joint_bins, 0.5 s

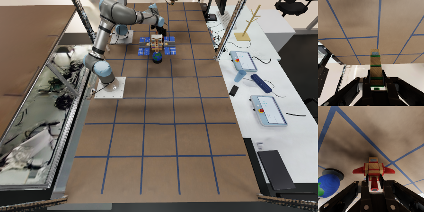R joints 140 -45 71 -114 -121 -84, 484 193 83, 35 -35 -87, 71 71 0, 31. L joints -70 -106 -97 -46 132 119, 591 630 294, 2 71 -71, -100 3 0, 32. Camera 434 -1131 991, -1 49 -87, 100 -1 -1

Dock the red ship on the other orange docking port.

128 112 109 164 128 128 1 128 128 128 128 128 128 0
